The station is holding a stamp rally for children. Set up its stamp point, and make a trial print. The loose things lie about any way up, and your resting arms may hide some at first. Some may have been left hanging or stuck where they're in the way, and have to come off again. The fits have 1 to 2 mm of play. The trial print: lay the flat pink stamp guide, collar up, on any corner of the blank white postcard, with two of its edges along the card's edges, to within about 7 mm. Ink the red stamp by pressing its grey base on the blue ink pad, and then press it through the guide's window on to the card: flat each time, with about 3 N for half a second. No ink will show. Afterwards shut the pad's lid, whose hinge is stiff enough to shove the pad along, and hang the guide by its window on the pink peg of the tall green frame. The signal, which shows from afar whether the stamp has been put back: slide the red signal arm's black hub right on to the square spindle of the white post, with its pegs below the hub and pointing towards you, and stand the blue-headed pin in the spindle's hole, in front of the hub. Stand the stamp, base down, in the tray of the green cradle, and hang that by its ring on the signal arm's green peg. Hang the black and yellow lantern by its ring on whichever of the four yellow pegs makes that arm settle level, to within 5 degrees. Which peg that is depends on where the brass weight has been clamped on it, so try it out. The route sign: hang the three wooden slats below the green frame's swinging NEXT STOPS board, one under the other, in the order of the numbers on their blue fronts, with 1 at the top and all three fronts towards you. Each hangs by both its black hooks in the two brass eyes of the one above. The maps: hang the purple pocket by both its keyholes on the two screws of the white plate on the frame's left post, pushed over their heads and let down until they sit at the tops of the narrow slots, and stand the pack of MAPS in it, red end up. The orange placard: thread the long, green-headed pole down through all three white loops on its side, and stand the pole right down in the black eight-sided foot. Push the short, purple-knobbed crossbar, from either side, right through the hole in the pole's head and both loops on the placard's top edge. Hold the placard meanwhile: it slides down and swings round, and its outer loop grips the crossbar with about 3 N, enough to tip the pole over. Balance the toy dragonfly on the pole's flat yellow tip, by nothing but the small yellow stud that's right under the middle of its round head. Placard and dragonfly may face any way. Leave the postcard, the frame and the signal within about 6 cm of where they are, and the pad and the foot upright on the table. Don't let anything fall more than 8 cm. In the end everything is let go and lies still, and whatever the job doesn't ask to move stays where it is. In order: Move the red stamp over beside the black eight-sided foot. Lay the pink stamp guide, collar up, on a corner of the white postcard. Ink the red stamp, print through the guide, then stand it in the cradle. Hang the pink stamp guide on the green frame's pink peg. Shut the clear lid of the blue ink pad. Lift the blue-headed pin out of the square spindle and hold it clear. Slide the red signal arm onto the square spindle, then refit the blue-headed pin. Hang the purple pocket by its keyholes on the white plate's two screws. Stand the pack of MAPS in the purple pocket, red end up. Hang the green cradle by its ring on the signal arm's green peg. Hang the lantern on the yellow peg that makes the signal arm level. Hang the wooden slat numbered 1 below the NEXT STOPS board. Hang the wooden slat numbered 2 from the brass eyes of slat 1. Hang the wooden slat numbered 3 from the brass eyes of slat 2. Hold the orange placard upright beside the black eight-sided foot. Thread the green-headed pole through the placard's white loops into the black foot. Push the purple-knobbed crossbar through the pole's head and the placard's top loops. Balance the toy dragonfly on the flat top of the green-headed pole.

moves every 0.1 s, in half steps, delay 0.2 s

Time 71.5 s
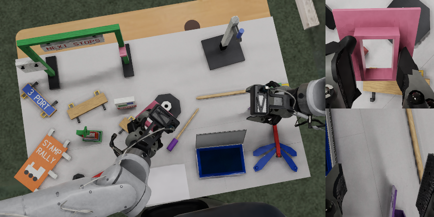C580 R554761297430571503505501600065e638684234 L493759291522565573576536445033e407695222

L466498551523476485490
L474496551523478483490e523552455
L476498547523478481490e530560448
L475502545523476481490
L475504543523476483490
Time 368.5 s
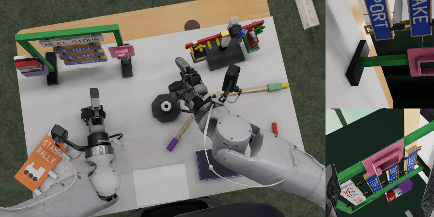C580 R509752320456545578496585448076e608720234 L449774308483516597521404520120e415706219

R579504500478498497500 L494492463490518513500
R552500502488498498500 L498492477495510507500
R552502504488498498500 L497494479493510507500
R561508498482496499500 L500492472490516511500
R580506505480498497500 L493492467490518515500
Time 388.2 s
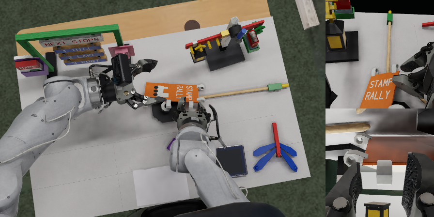C580 R520784303506578562400502507037e565732200 L501744310597510521521497402082e421687242

hold
hold
hold
R500500500500500500464
R500500500500500500464
R500500500500500500477
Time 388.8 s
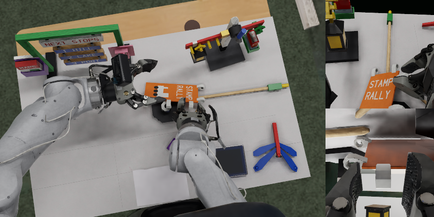C580 R520784303506578562400501507030e563732199 L501744310597510521521497402082e421687242

R500500500500500500488
R500500500500500500488
R500500500500500500488
R500494500 L499472494490500498485
R500488500 L500442488483500495485
R500484500 L493422491481500493490
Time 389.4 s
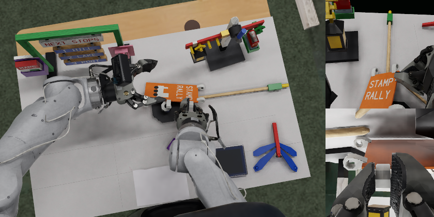C580 R520784303506578562400501507013e563732199 L501744310597510521521497402082e421687242

R498490500 L493450495488500496500
R498480500 L493452493488500496500
R500470500 L492440489481500495500e476448498
R498462502e491498494 L490426488479502495500e474436498
R497470504511494496490e500498486 L490430486476502496500
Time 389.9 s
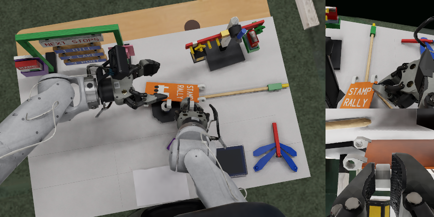C580 R520781303506579562400502508012e563732198 L501730307598508518520478404067e412677240

R496480501517488493490 L490430488475500494500
R497492495518486491490 L490436488479500495500
R500490498520486489490 L488436488477500494500
R498486498522484487490 L488432486473502494500
R498490498518486491490 L489448490481502495500
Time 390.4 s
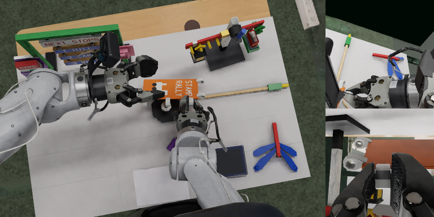C580 R519775304505570571400506500012e566732196 L500712304599507515517456412067e407663238

R498488498520486489490 L487450492479500495500
R498482500527482486490e525498480 L484442487467500493500
R494480497529480484490e531498481 L484432487465500490500
R497482495527480484490 L485434490467500489500
R496480497527480484490 L483448489465502490500e483480477
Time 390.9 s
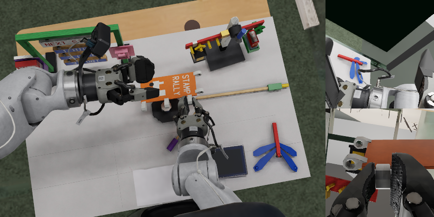C580 R518769305500553585402518489012e573732192 L497698300599504512512433426067e403654234

R496480497527480482490 L481456491465500492500e480492475
R494478499529480482490 L481462493465500490500
R494478499529478484490 L483466491465500490500
R496478499529478484490 L483476493465500490500
R498476500529480482490 L481480493465500490500e480520475
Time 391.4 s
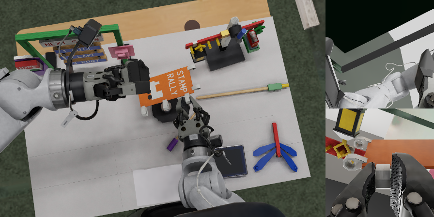C580 R517763305491532594408534480012e581732191 L494686298599499510505414449067e399650230

R496474499529480482490 L481488495465500492500e481526477
R494472501529480484490 L481490495465500488500
R496474501527482486490 L484500497467500491500
R498478502522484487490 L486506498473500494500
R498482502518488489490 L486504500479500495500
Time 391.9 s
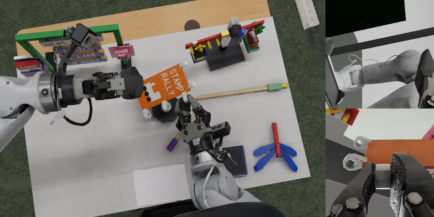C580 R515756305476509597418552475012e590731195 L491682296599495510497402480067e396652225

R500490502511494494490 L490504500486500496500
R498492500509494495490 L489506502488498496500
R498488500511492494490 L489508502486498498500
R498486502513490492490 L488510500484500497500
R498486502513490492490 L488510500483500495500
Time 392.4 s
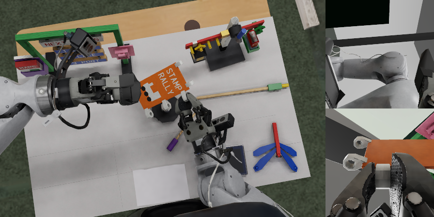C580 R514752305467497594425561475012e595730198 L489683295599491510492400498067e395654224

R498490500511492494490 L489510502486498498500
R498496500507496497490 L493508503494498499500
L495502503
L496502501
hold
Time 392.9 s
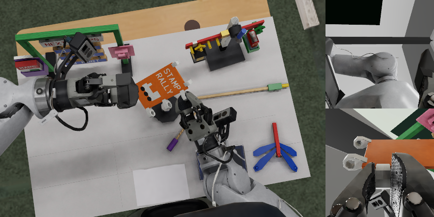C580 R513750305460490591430567476012e598730200 L487685295599490511489401509067e395655224

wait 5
R498486500511492494490 L494514499484500497500
R494474501524484488490 L488526500469502493500
R495470503529480484490 L484540499463502490500
R495472503529480484490 L488544500463502490500
R495472503529482484490 L494552497463504492500
R495474503529482484490 L496554497463504492500
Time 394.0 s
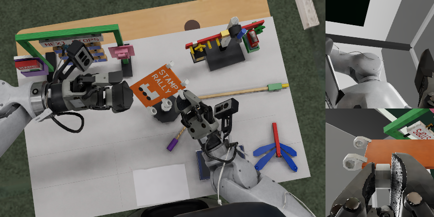C580 R511744304449479583438576481012e602729205 L483690295598487513483406529067e395658224

R495472503529480484490 L496560499463504492500
R497472504529480484490 L496566499463504492500
R497472506529482484490 L498572500463504490500
R495472505528482486490 L498576500463504490500
R497482504518490491490 L504550499476502496500
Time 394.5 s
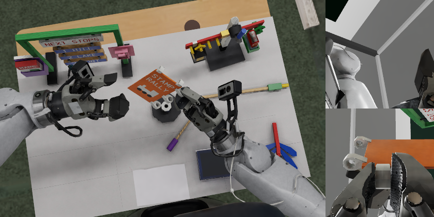C580 R509736304431467565452587493012e607726213 L480705296597484516477422559067e397665226

R499486504516490490490 L504550501480502497500e512540504
R496482501522486489490e501496518 L504558503473504492500e521552507
R499482506520490491490e499498516 L504556501477502492500
R499480508520490491490 L508526499490502496500
R494476501524482488490 L510504500
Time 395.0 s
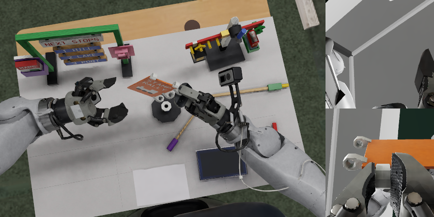C580 R508731304421463548461592505012e609724220 L478720296596482520474440576067e401674229

R497472506528482486490 L510498500
R497472508531482485490 L510498500
R497476506529480484490 L510498500
R497474506528482486490 L511498498e499510494
R497476506530482487490 L506498499e497512491
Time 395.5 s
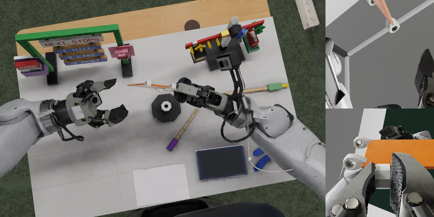C580 R506726303410465526469593521012e610721228 L478722296596482520473442577067e402677229

R497478506528482486490
R499484508518490491490 L496502501
R499486506515492492490e489498517
R498490500518488491490e487498518
R497482508517490495490
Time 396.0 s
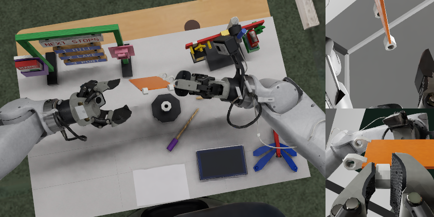C580 R505721303404472505476590537012e609717238 L480721296596481519474443578067e402678229

R495482505519488493490
R495484503522486489490 Le496510489
R497484506520488491490 Le496510489
R497488506511494498490
R498496502
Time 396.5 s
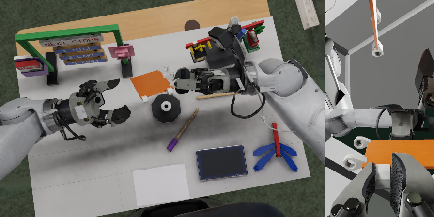C580 R505719303402480490478585548012e607715243 L480722296597482519474443578067e402679228

hold
hold
hold
hold
hold
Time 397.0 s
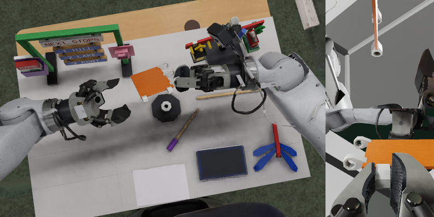C580 R505718303402482487478583552012e606714245 L479721296596482519474442577067e401679227

L520498501500500500460
L536496504500500500460
L534494501500502498463
L534492501500502498483
L534492503500502498493
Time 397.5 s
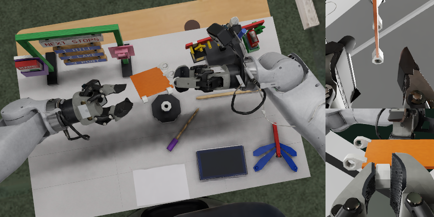C580 R505718303403482487478583552012e606714245 L482722297596483520473443578029e402679227

L532490501
L528492502
L524494502
L524492502
L522492501
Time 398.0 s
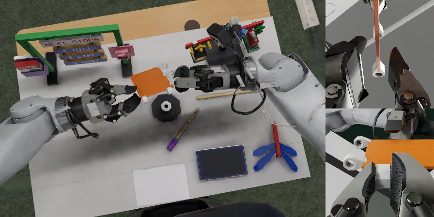C580 R505718303403482487478583552012e606714245 L487721298596482520473443578017e403680229

L522492501e504510499
L522494499e504510499
L518496499
L514498498
L512496498
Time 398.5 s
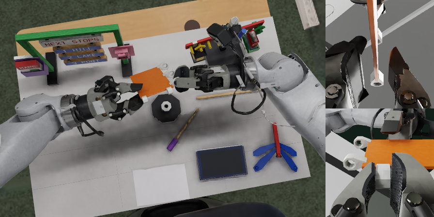C580 R505718303403482487478583552012e606714245 L490720298596482520473443577017e403681229

L511496498
L511496498
L509496497
L506498499
L504498499
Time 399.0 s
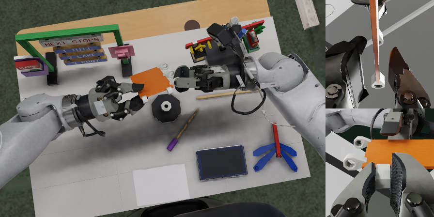C580 R505718303403482487478583552012e606714245 L491720298596482520474443578017e404681229

hold
hold
hold
hold
L500500500500500500483
L500500500500500500483
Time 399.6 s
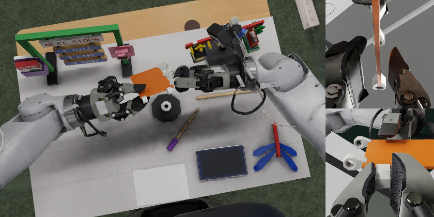C580 R505718303403482487478583552012e606714245 L491720298596482519474443578017e404681230

L500500500500500500494
hold
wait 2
R500500500500500500514
R500500500500500500512
R508500501500500500510
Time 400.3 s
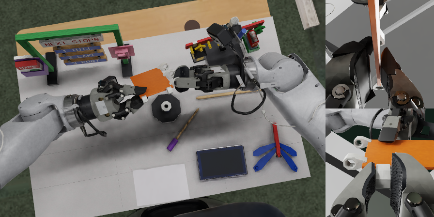C580 R505718303403482487478583552013e606714245 L491720298596482519474443578003e404681230

R518502503
R532508505
R538510506e508504489
R528508504e502506488
R521504505
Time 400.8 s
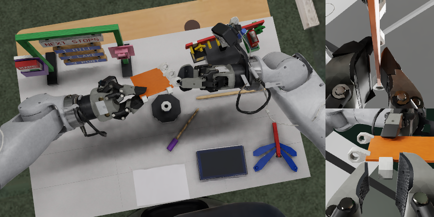C580 R508718303403482486477582552024e607714244 L491720298596482519474443578003e404681230

R518504503
R520506503
R518506503
R516506503
R516504503
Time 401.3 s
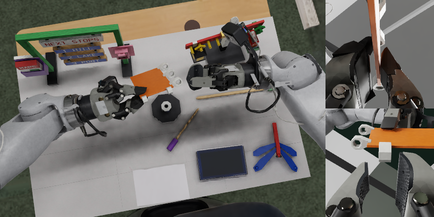C580 R513719304403481487477583552024e608714243 L491720298596482519474443578003e404681230

R518504503
R514504502
R508504501
R504502501
hold
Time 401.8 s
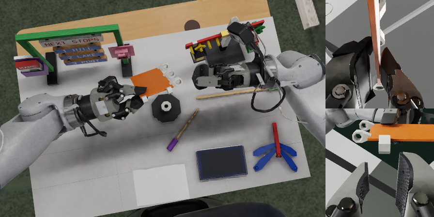C580 R516720305403482487477583552024e609714243 L491720298596482519474443578003e404681229

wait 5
R530500505 L499514496491494494498
R559498509 L497528493480490489498
R553500512 L495528491483492489498
R553502512 L491534491483490489498
R563500512 L489540490480488489498
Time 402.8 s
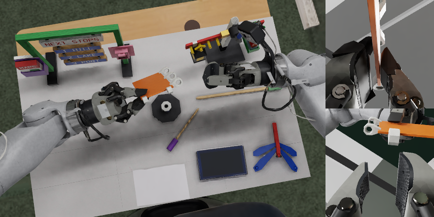C580 R522720305403481486477583551024e611713243 L492722298595479524469449580003e404683228

R554500515 L494538489483490491498
R523500508 L492542487481490489498
L492548487478488486498
L496540487483492491498
Re507490505 L498530489485492492498
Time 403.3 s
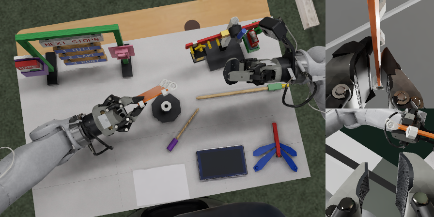C580 R534720308403482487478583551024e615710243 L490732295589474537456468584003e405690225

Re507490505 L495528493485492490498
L500532490485494492498
L499524492489494494498
L499518494489494494498e503518482
L499514496491494493498
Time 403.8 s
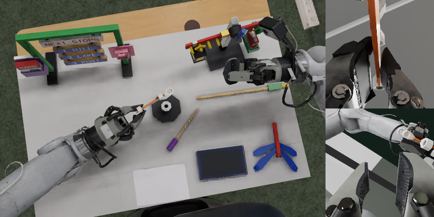C580 R534720308403482487478583552024e615709243 L489740293584473547448484584003e406695221

L494512497491494493498
L494514497491494494498
L499514496493496495498
L499512496493496495498
L500506498494498497498
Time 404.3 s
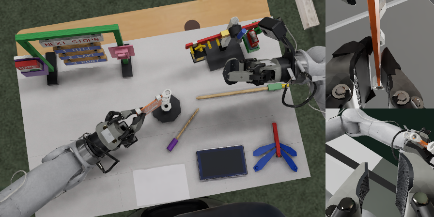C580 R534720308403482487478583551024e615709243 L488744292580473553443494582003e407698218

hold
hold
hold
hold
R510510504487506494540
R519520505474514488540
